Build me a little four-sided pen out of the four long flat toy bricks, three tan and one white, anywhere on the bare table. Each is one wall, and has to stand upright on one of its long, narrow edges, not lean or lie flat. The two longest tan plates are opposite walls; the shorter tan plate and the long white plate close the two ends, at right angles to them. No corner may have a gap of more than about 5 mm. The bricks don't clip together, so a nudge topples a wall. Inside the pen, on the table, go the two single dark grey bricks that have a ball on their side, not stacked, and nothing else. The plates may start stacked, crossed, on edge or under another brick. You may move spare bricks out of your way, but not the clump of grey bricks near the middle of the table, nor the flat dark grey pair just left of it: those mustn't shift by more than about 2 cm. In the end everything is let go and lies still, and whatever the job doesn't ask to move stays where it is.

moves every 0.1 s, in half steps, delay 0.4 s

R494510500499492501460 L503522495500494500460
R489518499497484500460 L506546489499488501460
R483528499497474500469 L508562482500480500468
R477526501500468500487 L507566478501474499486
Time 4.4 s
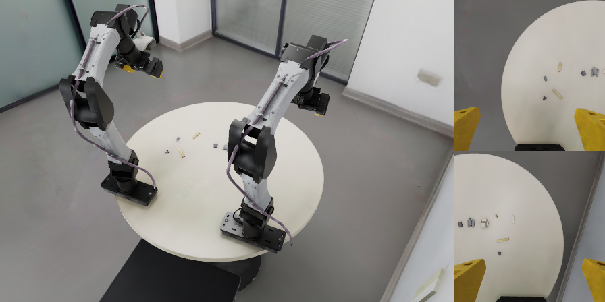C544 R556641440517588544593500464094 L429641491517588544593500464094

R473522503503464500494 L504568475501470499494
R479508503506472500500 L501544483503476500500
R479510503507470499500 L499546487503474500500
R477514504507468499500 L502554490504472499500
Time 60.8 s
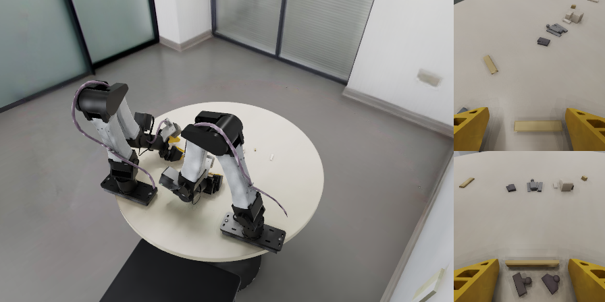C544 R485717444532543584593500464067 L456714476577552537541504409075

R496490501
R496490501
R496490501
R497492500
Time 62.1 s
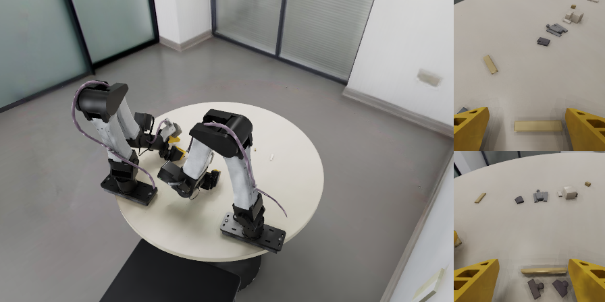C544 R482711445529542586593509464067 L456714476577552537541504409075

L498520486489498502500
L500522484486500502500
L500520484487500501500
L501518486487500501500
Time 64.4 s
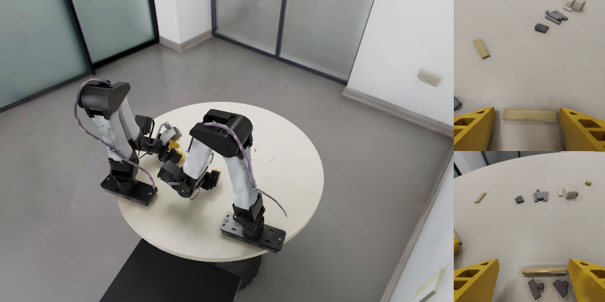C544 R482712445529542586593510464067 L455718473575556535543498410062

L500500500500500500492
L500500500500500500492
L500500500500500500495
L500500500500500500495
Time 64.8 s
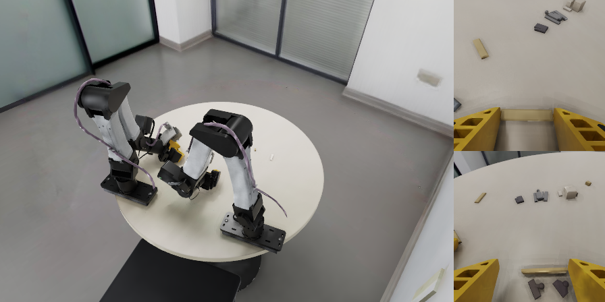C544 R482712445529542586593510464067 L455718473575556534543498410051

L500500500500500500506
hold
hold
hold
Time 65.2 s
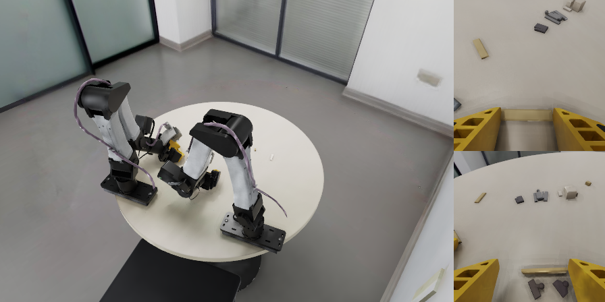C544 R482712445529542586593510464067 L455718473575556534543498410050

R497486505503496503500 L501488507506500498500
R494472514505490509500 L501476513513500497500
R497458524509480508500 L503456521523500496500
R501456528508470500500 L505438530532500493500
R515476529501458480500 L507432529533504495500
R520496528498450467500 L507438520530508498500
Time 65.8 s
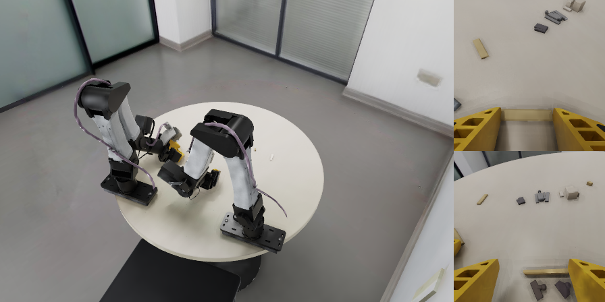C544 R482710446527542587593514465067 L455718473575556535543498410050

R520516525493442458500 L511446512524516506500
R514524522490436455500 L516450509523524511500
R506524519488432460500 L524452506524534518500
R499520517491428465500 L528456502524542521500
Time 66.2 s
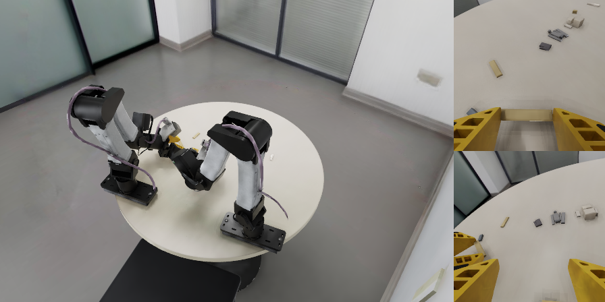C544 R483701452513533594593530477067 L456711476577549541543508410050

R494514511492426473500 L530462498524546524500
R491512505493422477500 L530464500525546526500
R489508499494420481500 L527466500528546526500
R486508494494420484500 L525472501527544527500
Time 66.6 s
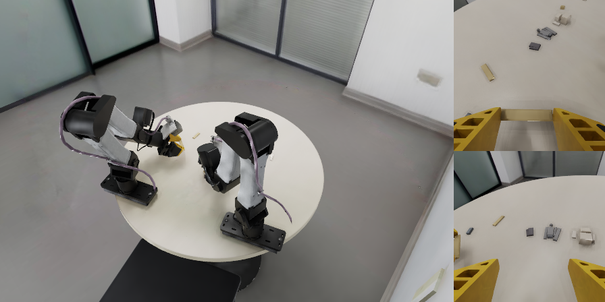C544 R492702458498534594599514497067 L457709472576556531532509406050

R485502486495418488500 L526478499525544526500
R485490489500418494500 L526480499525544526500
R486472496506420498500 L524480497525544526500
R488466495510420499500 L524480497525542526500
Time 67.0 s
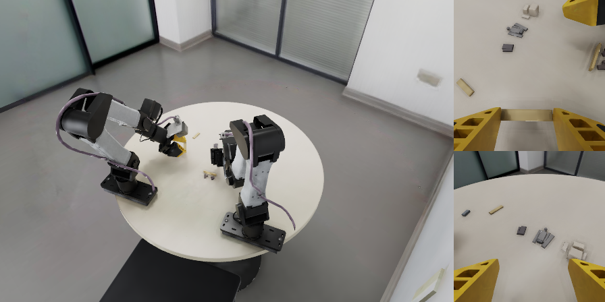C544 R500704461479541589598503521067 L461707467573567514507512401050

R492462491514420501500 L524482497526542523500
R498458489517422501500 L524482497526542523500
R499458490520428501500 L526484496526542523500
R500458494525434501500 L527482497527542521500
